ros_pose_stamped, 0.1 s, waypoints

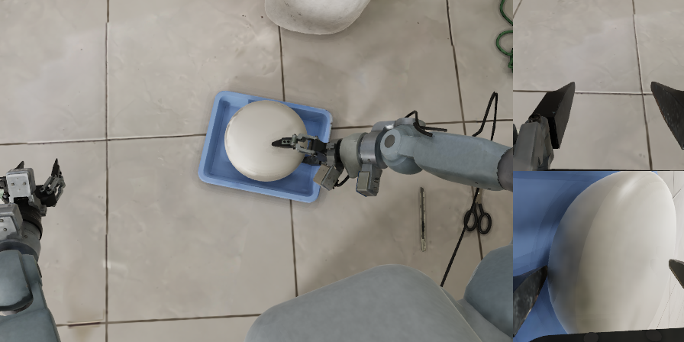R 438 -146 54, 43 67 -61, 34 51 79, 101. L 546 332 228, 78 -21 -58, -27 -96 -2, 64. Camera 94 56 1453, 23 -9 -97, -36 -93 0
right_pose: {position: {x: 0.4383, y: -0.1460, z: 0.0537}, orientation: {x: 0.258, y: 0.859, z: 0.425, w: 0.124}}
right_gripper: {position: 0.1014}
left_pose: {position: {x: 0.5462, y: 0.3320, z: 0.2281}, orientation: {x: 0.881, y: -0.127, z: 0.453, w: 0.054}}
left_gripper: {position: 0.0642}

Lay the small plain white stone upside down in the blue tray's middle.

right_pose: {position: {x: 0.4159, y: -0.1802, z: 0.0965}, orientation: {x: 0.259, y: 0.860, z: 0.423, w: 0.123}}
right_gripper: {position: 0.1009}
left_pose: {position: {x: 0.5462, y: 0.3312, z: 0.2280}, orientation: {x: 0.879, y: -0.129, z: 0.455, w: 0.054}}
left_gripper: {position: 0.0637}
